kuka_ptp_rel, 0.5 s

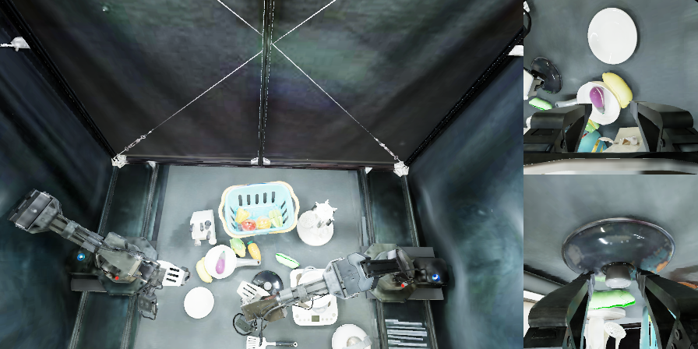R joints 17 40 -17 -17 88 -37, -65 -35 27, 39 -25 -89, 52 86 -1, 41. L joints -24 -39 52 13 54 74, -48 239 143, 0 -40 -92, 24 89 -38, 44. Camera -217 14 1241, 44 -1 -90, 2 -100 3

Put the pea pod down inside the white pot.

R: PTP_REL {A1 -0.69, A2 -5.89, A3 -2.74, A4 2.30, A5 6.21, A6 4.06}
R: GRIP(42.0)
L: GRIP(44.9)
